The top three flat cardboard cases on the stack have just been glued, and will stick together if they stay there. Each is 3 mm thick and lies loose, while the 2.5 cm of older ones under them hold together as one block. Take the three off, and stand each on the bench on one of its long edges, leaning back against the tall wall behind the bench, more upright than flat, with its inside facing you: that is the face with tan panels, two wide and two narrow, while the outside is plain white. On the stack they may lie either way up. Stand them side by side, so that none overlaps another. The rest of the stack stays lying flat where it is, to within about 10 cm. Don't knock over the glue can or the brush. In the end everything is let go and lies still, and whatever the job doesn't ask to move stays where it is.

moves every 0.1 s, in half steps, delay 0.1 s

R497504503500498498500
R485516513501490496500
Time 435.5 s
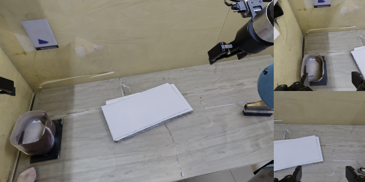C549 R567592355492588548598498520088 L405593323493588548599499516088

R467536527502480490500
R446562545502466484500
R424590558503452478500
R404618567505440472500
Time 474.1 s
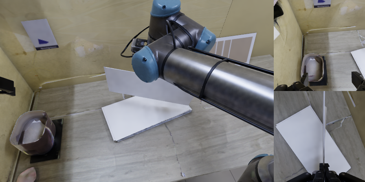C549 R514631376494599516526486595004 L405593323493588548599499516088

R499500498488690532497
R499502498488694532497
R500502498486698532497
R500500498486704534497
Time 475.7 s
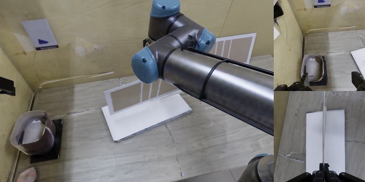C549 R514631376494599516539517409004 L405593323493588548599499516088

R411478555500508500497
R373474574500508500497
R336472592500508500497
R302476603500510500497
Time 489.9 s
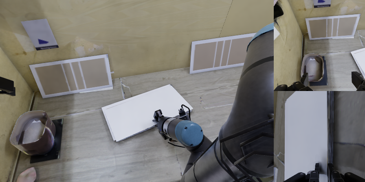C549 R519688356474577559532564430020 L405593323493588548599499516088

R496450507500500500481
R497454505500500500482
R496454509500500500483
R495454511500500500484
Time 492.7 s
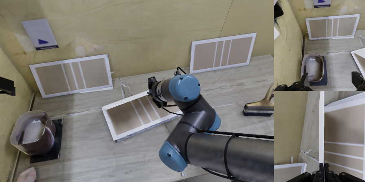C549 R512651372474577558532564430004 L405593323493588548599499516088

R495470511
R496480507
R499488504
R500492502
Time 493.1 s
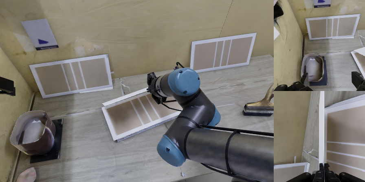C549 R511647374474577558532564430004 L405593323493588548599499516088

R500494502
R500496502
hold
hold
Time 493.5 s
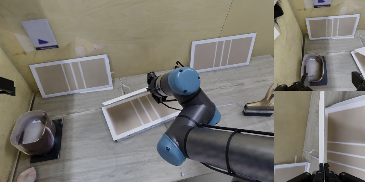C549 R511647374474577558532564430004 L405593323493588548599499516088

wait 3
R499500504
R495498519495502497496
R489494545489506493496
R484494574482508489496
R483492603475512486496
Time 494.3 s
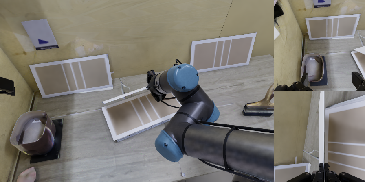C549 R511646376475578557532563429004 L405593323493588548599499516088

R487492631469514482496
R496492651463516483496
R511496667459518482496
R528498673455520483496
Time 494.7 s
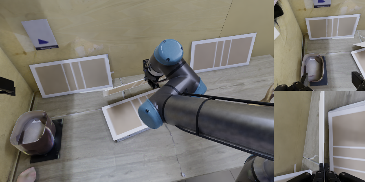C549 R509644391484586549531551420004 L405593323493588548599499516088

R545502673454520487496
R557506664453520489496
R567510650457520492496
R570512630460518495496
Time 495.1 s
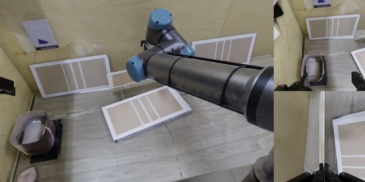C549 R513644411493594533527534410004 L405593323493588548599499516088

R565512604468516496496
R552512574476512498496
R536510548484508498496
R521508526490506500496
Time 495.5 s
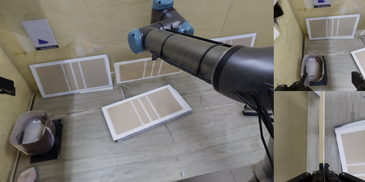C549 R520645425496598520521520404004 L405593323493588548599499516088

R511506513
R505504505
R501504502
hold
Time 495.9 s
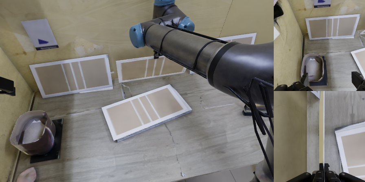C549 R522645427497599517519517403004 L405593323493588548599499516088

hold
hold
R500514500
R500524500
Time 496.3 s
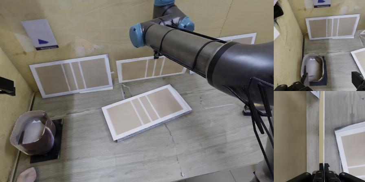C549 R522646427497599516519517403004 L405593323493588548599499516088

R500526500
R500530498
R500526498
R500522500500498500527
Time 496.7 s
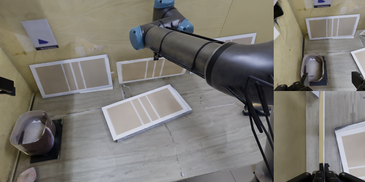C549 R522648428497599516519517403004 L405593323493588548599499516088

R500518502500498500527
R498514510506498499527
R498510518512500501527
R495506530518500502519
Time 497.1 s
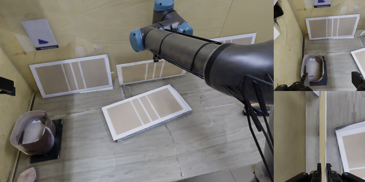C549 R522651428496598517519517403019 L405593323493588548599499516088

R493504537522500503505
R493502531520500503500
R492502535520500503500
R491502537522500503500
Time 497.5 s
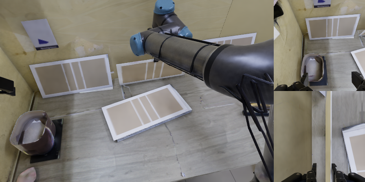C549 R522651432495597524519524405031 L405593323493588548599499516088

R493502531517498504500
R492502535519498505500
R491502537521498505500
R493502531518500502500
